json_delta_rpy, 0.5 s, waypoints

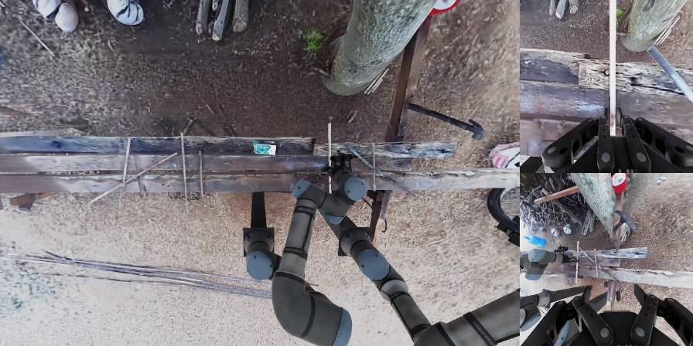R 288 -575 400, 32 38 -87, 12 -93 -36, 88. L 405 -94 20, 8 1 -100, 9 -100 0, 22. Camera 618 251 1147, -21 -1 -98, -1 -100 1

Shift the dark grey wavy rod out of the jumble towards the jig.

{"right": {"position": {"x": 0.0, "y": 0.1, "z": 0.2}, "rotation": {"roll": -0.1, "pitch": 0.0, "yaw": 0.1}}, "left": {"position": {"x": -0.4, "y": 0.2, "z": 68.4}, "grip": 0.53}}
